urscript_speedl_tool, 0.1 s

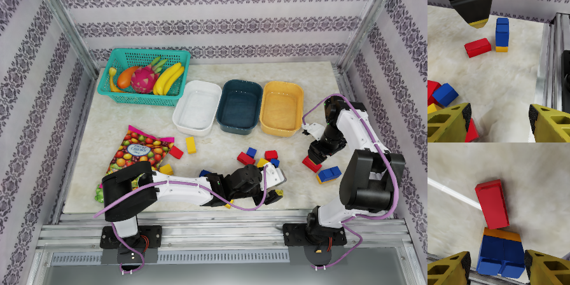R 359 846 411, 6 100 -8, 83 0 55, 49. L 182 824 302, 83 49 27, 30 1 -95, 51. Camera 939, -2 87 49, 100 2 0

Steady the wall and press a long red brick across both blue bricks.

speedl(in_tool([0.009, 0.000, 0.002, -0.01, 0.02, -0.13]), a=5) # right
rq_move(119) # right
speedl(in_tool([0.000, 0.000, 0.000, 0.00, 0.00, 0.00]), a=5) # left
rq_move(111) # left
